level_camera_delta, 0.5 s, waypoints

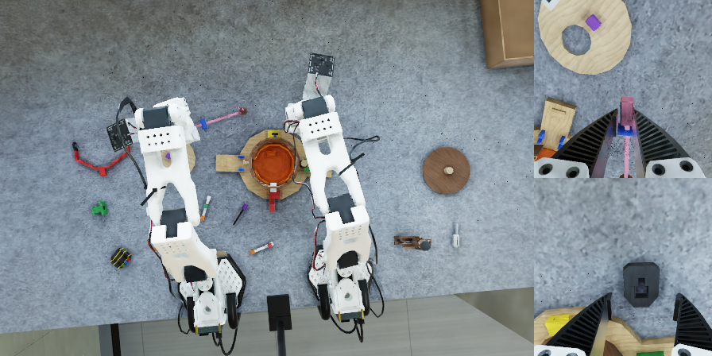R 69 672 97, 2 100 0, 99 -2 -13, 39. L -143 638 98, 1 100 6, -32 -5 95, 8. Camera 696, -1 100 1, 100 1 0

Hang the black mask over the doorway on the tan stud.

R500500500500500500501 L490507447490541498492
